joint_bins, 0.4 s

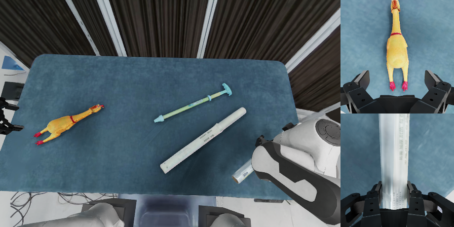R joints -5 -18 -21 -171 -13 154 -10, 295 -369 113, 1 1 -100, -75 -67 -2, 33. L joints 13 0 38 -134 -23 125 77, 348 577 202, 18 -29 -94, -84 -55 0, 85. Camera 144 -19 844, 38 4 -92, 8 -100 -1

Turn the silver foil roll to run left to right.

121 141 138 127 136 142 182 0 128 128 128 128 127 128 128 255
